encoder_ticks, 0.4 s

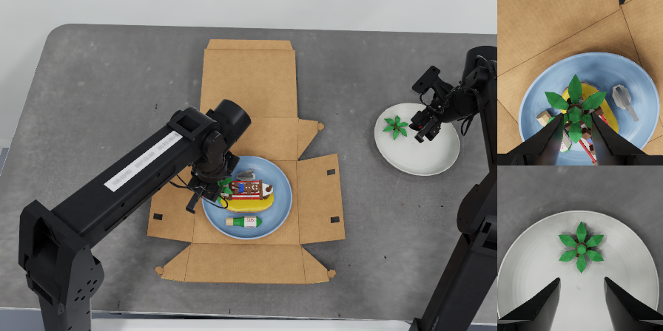R joints -15 128 116 -62 -17 -61, 492 -385 86, 30 22 -93, 72 -69 7, 37. L joints -37 114 100 -68 -2 -99, 332 56 101, 11 -6 -99, 87 -47 12, 23. Camera -1 -2 848, 45 0 -89, 0 -100 0
1881,3502,3367,1338,1854,1357,37,1630,3344,3185,1274,2025,924,23

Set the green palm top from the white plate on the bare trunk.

1890,3525,3363,1368,1850,1368,24,1631,3336,3229,1225,2026,928,36
